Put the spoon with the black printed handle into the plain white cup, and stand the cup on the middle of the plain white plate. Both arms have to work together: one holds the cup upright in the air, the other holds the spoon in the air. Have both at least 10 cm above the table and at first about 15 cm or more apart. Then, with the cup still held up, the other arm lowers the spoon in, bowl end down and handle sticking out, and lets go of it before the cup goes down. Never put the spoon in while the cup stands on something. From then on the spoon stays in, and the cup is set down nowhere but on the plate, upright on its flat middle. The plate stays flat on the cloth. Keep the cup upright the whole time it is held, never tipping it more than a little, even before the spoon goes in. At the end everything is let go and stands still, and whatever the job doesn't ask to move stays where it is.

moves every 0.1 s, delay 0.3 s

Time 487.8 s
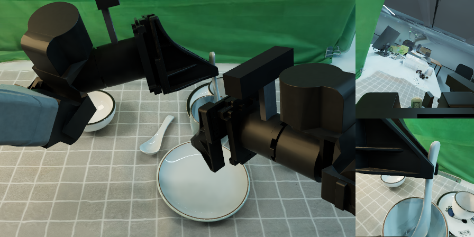C547 R515591331441537572577499564068 L515565339595483526517459410015

L504502496505500498490
L503502497505500498490
L503499497505500498490
L503496498505500498490
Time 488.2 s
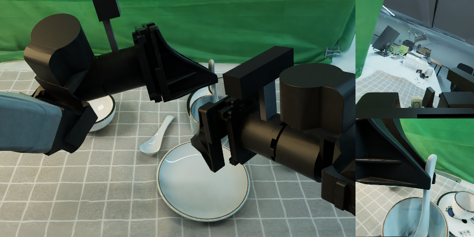C547 R515591331441537572577499564068 L516568338595483526517460410015

L503493498505500498490
L503493498505500498490
L503493498504500499490
L503494498504500499490
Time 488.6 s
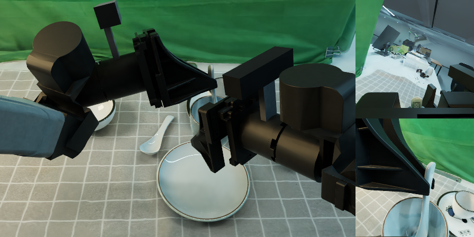C547 R515592331441537572577499564068 L516570338595483526517460410015

L502495498504500499490
L502495498503500499490
L500496499
L500498500
